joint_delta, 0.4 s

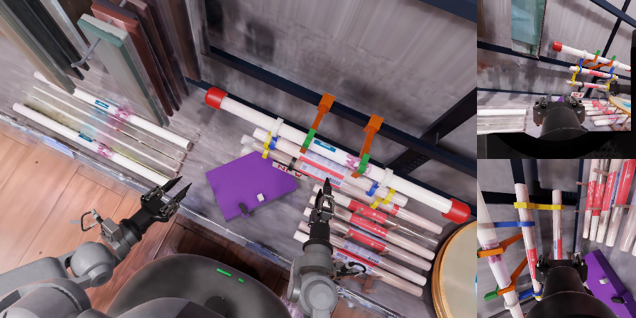R joints -73 69 11 117 109 13 26, 500 -111 246, 90 23 -37, -38 0 -92, 52. L joints 115 -43 -25 -124 -42 -19 -11, 341 224 254, 93 -25 -26, -19 -95 25, 34. Camera 181 -19 1291, 26 13 -96, 45 -89 0

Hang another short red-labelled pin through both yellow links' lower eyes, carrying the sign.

R398457537589511506484501 L500500500500500500500501
